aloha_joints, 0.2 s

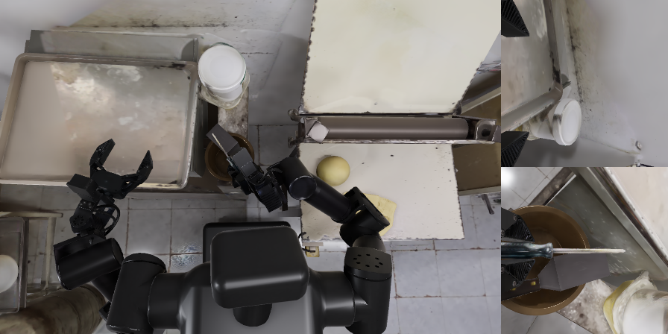R joints -26 -25 46 -127 -99 65 -73, 335 46 107, 45 38 -81, 58 -81 -5, 21. L joints 23 8 51 -162 27 62 -41, 369 325 298, 92 -28 -28, -30 -95 -1, 103. Camera 158 11 1068, 18 -2 -98, -1 -100 2
[0.395, 0.138, 0.897, -2.821, 0.465, 1.091, -0.723, 1.00, -0.453, -0.442, 0.796, -2.223, -1.735, 1.139, -1.279, 0.20]

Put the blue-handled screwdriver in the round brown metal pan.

[0.395, 0.138, 0.897, -2.821, 0.465, 1.091, -0.723, 1.00, -0.519, -0.397, 0.826, -2.153, -1.698, 1.184, -1.215, 0.00]
